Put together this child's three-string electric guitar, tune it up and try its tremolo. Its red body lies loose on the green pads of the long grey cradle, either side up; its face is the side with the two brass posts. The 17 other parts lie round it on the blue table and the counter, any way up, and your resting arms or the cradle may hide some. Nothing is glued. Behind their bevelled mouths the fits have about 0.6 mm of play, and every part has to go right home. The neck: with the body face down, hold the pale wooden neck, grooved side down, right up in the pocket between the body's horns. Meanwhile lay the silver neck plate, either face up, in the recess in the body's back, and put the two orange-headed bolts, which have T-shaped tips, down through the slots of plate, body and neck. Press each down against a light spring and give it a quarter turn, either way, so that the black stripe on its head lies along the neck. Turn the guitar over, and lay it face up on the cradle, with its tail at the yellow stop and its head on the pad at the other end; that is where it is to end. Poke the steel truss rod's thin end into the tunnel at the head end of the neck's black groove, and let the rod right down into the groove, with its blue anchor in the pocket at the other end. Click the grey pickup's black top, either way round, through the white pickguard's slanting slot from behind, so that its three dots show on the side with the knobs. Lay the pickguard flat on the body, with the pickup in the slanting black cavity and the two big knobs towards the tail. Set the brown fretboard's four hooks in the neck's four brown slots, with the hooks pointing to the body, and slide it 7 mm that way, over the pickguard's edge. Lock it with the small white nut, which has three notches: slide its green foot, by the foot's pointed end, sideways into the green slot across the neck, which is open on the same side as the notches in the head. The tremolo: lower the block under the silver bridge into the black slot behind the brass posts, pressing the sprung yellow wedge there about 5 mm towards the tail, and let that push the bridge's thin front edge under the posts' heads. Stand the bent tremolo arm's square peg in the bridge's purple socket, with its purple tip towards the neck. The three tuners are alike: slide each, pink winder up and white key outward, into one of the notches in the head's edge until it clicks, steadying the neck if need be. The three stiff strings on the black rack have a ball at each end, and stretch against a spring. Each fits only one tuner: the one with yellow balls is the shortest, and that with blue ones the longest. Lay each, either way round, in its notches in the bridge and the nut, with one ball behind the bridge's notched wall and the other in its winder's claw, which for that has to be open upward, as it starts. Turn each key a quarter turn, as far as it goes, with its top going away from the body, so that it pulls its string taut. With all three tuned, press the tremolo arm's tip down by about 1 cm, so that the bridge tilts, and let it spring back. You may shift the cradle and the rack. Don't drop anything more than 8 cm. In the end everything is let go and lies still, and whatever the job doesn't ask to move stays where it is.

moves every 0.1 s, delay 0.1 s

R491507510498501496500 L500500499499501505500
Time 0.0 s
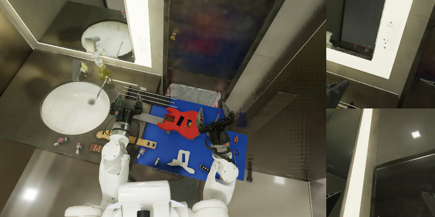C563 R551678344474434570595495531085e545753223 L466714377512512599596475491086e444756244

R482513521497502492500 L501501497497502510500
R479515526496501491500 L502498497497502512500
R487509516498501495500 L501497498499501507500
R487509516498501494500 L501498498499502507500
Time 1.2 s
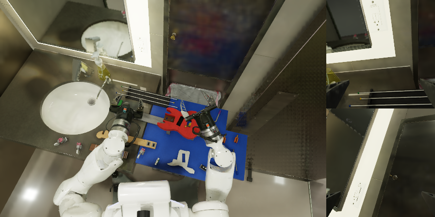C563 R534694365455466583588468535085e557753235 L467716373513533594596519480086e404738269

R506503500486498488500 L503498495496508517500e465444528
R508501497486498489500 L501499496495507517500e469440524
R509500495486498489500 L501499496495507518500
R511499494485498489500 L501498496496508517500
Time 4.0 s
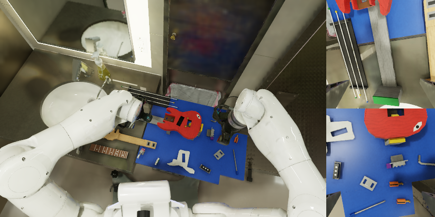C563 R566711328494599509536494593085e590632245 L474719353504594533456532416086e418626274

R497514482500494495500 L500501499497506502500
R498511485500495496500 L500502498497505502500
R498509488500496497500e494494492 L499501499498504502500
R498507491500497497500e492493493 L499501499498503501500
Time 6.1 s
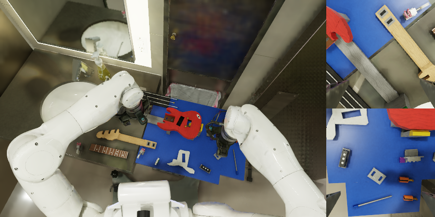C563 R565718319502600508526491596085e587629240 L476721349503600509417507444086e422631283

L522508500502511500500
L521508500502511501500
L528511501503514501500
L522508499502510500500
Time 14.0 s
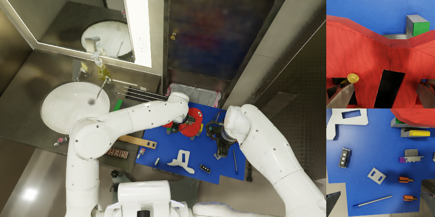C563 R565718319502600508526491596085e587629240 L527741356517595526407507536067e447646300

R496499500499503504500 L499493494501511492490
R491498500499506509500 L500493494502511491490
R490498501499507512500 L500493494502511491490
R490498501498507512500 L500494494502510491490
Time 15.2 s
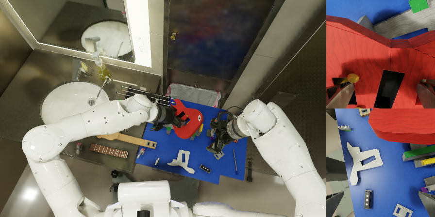C563 R554716320464593504547515587077e595637240 L525730353562575523439528574067e412654298

R490498501496506511495 L500492494505509491490
R490498501495506511500 L500491494505509490490e480517496
R490498501495506511500e503504504 L499491494505508490490e481517495
R491499501495506511500e503503504 L500491494505508490490
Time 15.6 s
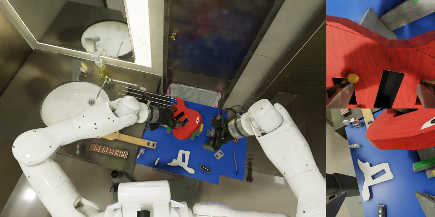C563 R549715320449586502551528581072e598640242 L525726352574565520452528583067e403660296

R492499501495506511500 L500490493506508490490
R491499502495506511500 L498490494506507490490
R490499501494506511495 L497491493506507491490
R490499501494505511495 L497492492506507491490
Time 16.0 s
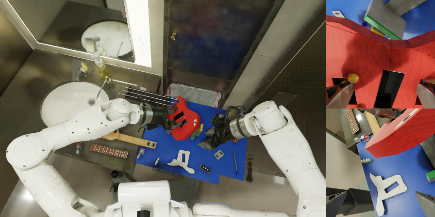C563 R545714321436577501552542574071e600643243 L524721350584552517466525590067e397665293

R491499501494505511500e502504507 L497491492506507490490
R491498501493505511500e501502507 L497491492506507490490
R491499501493504510500 L496491492506506490490
R490499501493504511500 L495490492506506490490
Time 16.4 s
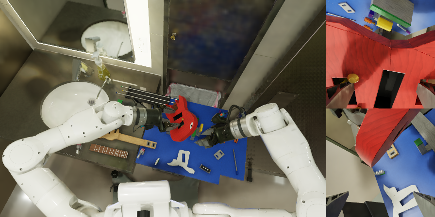C563 R541713321425566499549556566067e601645246 L522716347592538513478520596067e392669290

R490498501493504511500 L495490491507506489490
R491498501492504511500 L495490491507505489490
R490498501492504511500 L494490491506505490490
R490498501493504511500e501504508 L494489490506505490490
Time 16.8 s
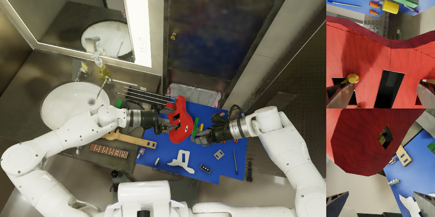C563 R536712321416554497543570557067e604650248 L520711344597522509488512599067e389674288

R490498501493503511500e501503509 L493488491507505489490
R491499500492503510500 L493487491507504489490
R490498501492502511500 L493487490507504489490
R490498501492502511500 L492487489507504488490
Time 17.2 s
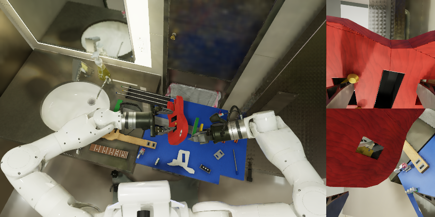C563 R532711322408540496534581547067e605652252 L517706340600506504496502600067e386678286

R491498501492502511500 L492487489506503488490
R491498501492502511500 L492488490506503489490
R490498501491502511500 L493487489507502489490
R491498500492501510500 L493488491507501489490
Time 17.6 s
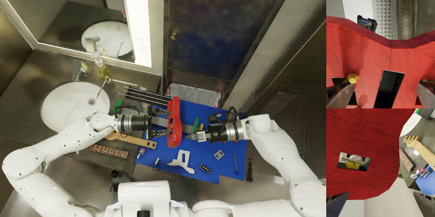C563 R528710322403525495521591537067e606658255 L514700335599490499500492600067e385682285

R495499500495500506500 L496493494504501493490
R496499501496500505500 L497494494503501494490
R495498501496501506500 L496493495503501494490
R496499500496501506500 L497494494503501495490
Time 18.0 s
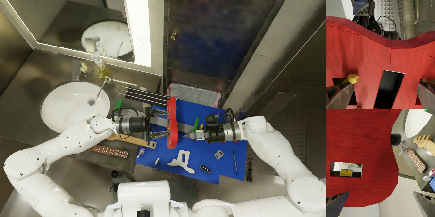C563 R525709322401515495513595530067e607660258 L512697333598479496500485599067e385685285

R496499500496500505500e499502506 L497495496503500495490e499510498
R497499500497500503500e499500506 L498496497502500496490e499510498
R497499501497500504500 L499498499
R495498501496500506500
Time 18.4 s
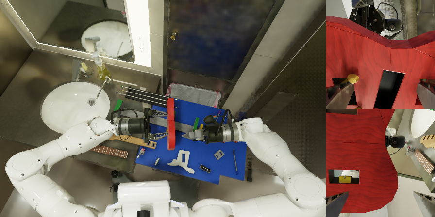C563 R524709322401509494507597525067e607662260 L511695331596474495500481598067e385687284

R494499501495500507500
R496500500496500505500
hold
hold
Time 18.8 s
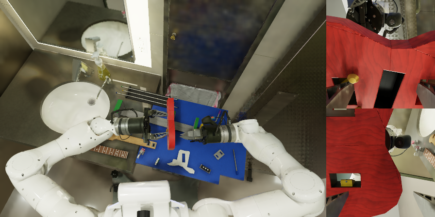C563 R522709322400501494500598519067e606663263 L511695331596474495500481598067e385687284

hold
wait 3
R492499502500498499500
R485499503500496499500
R485501502500496499500
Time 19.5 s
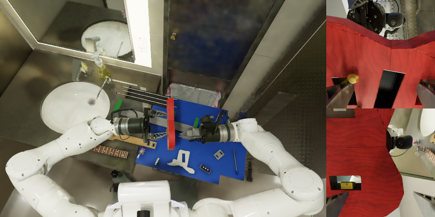C563 R520708323400501492500598519067e606663265 L511695331596473495500481598067e385688284

R489502500
R491501500e501505502
R491501499e502507500
R494500499499499501500
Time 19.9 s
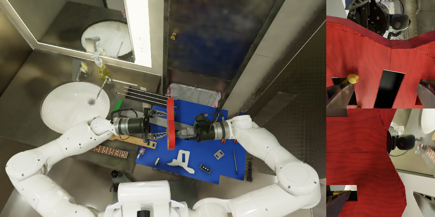C563 R515708324401502490500598519067e604662268 L511695331596473495500481598067e385688284

R495501498
R495501499
R494501499
R493501498
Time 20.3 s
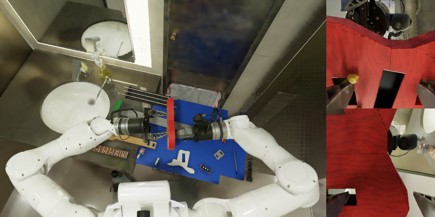C563 R513708323401501489499598519067e604663269 L511695331596473495500481598067e385688284

R495501498
R498501499
Re502504497
Re502504497
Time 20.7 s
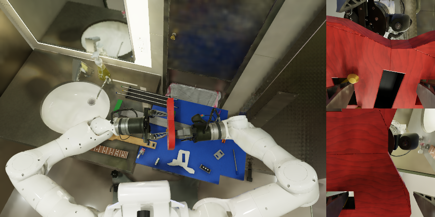C563 R512708323401501489499598519067e604663270 L511695331596473495500481598067e385688284

hold
hold
hold
hold
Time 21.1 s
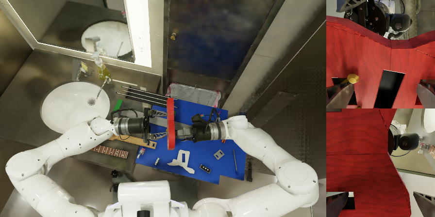C563 R512708323401501489499598518067e604663269 L511695331596473495500481598067e385688284

R500501499
hold
hold
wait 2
R500500500500500499460
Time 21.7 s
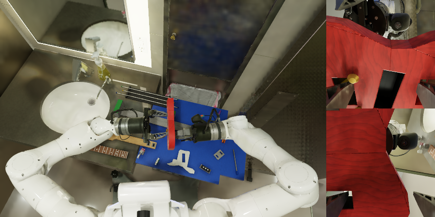C563 R512709323401501489499598518067e604663269 L511695331596473495500481598067e385688284

R500500500500500499460
R500500500500500500460
R500500500500500500460
R500500500500500500460
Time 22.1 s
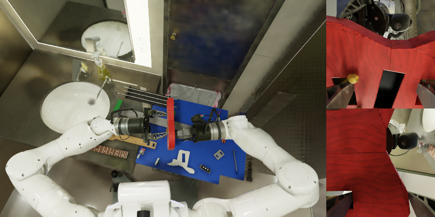C563 R512709323401502489500598518055e604663269 L511695331596473495500481598067e385688284

hold
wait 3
L500501500500500500514
L500501500500500500512
L500500500500500500509
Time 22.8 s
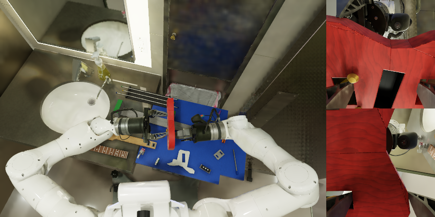C563 R512709323401502489500598518055e604663269 L511694331596473495500481598073e384688284

R500498500
R500498500
R500498500
R500498500 L492504500
L485505501
L483506503
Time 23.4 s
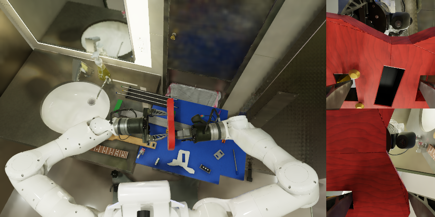C563 R512709323401502489500598518055e604663269 L509695331596473495500481598078e384688284

L490504501
L492503501499500500508
L491503501499500500508
L491504501500499500505
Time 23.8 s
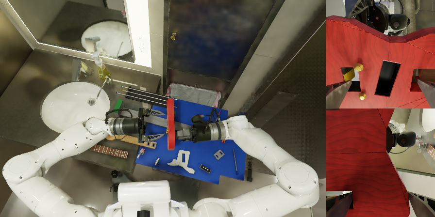C563 R512709323401502489500598518055e604663269 L505696331596473495500481598082e382688281

L492504501
L493503500
L492503501
L493503501e497507495
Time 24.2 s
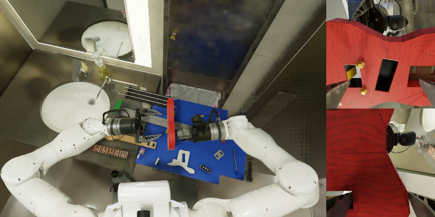C563 R512709323401502489500598518055e604663269 L502697331596473495500481598084e381688280

L496502501e498507496
hold
hold
hold
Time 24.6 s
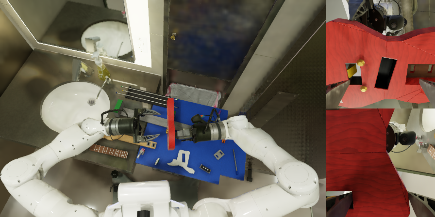C563 R512709323401502489500598518055e604663269 L500697332596473495499481598084e381690278

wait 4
R503502502503500495490 L496503506497500505500
R506505504507499491490 L492506512494499510500
R508507505509499489490 L490505517494497511500
R509508506508499488490 L491505516494497511500
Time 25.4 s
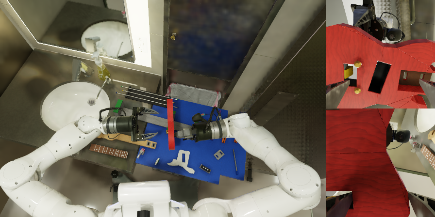C563 R513710323401510488507597525055e604662267 L498700335598482498500487599084e379688277

R509506505508499488490 L490505516494496511500
R508507506508499488490 L490505516494495511500
R508507505508498489490e492482500 L491506515494495511500
R509507505508498489490e490479502 L492505514495496511500
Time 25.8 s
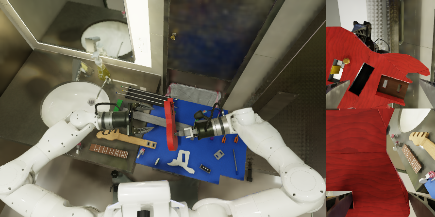C563 R516712325404527488521591536055e604658265 L494703342600499505495497600084e378684274

R510507506508498488490 L491505514494495510500
R509507506508497488490 L490505515494494510500
R509507506507497488490 L491505513494494510500
R509507507508497488490 L492504511493494509500
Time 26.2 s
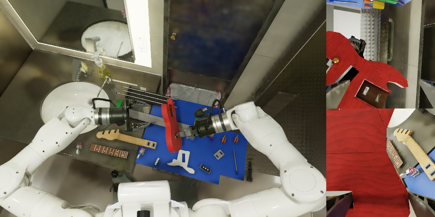C563 R519715327410543488533582546055e600651265 L490706348598515512487505599084e377681271

R509507508508497489490 L491505509493494509500
R509507509507496489490e486481505 L491505508493494509500
R509508510507496488490e483480507 L491504507492494508500
R510509509507496488490 L492503506492494508500
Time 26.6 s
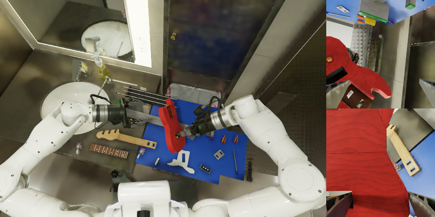C563 R522717329419557489542571556055e596646266 L485708352594530518477514596084e376678270

R510510510507496488490 L492503505492494508500
R509509512507495488490 L492503503492494508500
R509509513507495489490 L491503503492494508500
R509511513506495489490 L492502502493494507500
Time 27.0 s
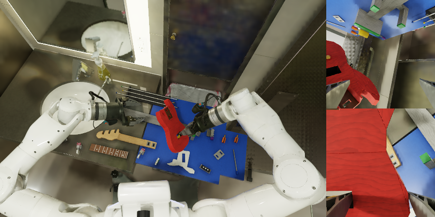C563 R526721333430571489548558566055e591640269 L481711354587544522465523591084e376676269

R509511513506495488490 L492502502493493507500
R509511514506494488490 L493503501492493508500
R509511515505494488490 L492502500492493507500
R509512515505494488490 L493502499492493507500
